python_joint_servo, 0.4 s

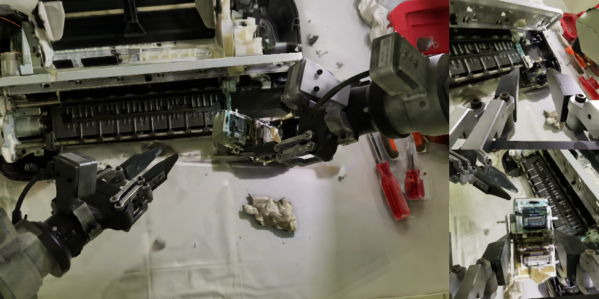R joints -42 56 -3 83 3 -25 -69, 412 -48 165, -5 71 -70, 97 -15 -21, 45. L joints 51 -40 35 -95 -73 -8 1, 388 59 125, 60 -64 -47, -37 -75 55, 28. Camera 298 0 869, 13 -2 -99, 0 -100 2
right.servo_j([-0.725, 0.981, -0.045, 1.441, 0.054, -0.431, -1.197])
right.gripper.move(0.045)
left.servo_j([0.896, -0.697, 0.617, -1.665, -1.270, -0.147, 0.011])
left.gripper.move(0.028)

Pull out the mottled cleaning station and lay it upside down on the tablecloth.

right.servo_j([-0.773, 0.986, 0.022, 1.408, 0.278, -0.500, -1.245])
right.gripper.move(0.000)
left.servo_j([1.060, -0.646, 0.592, -1.654, -1.368, -0.428, 0.307])
left.gripper.move(0.052)
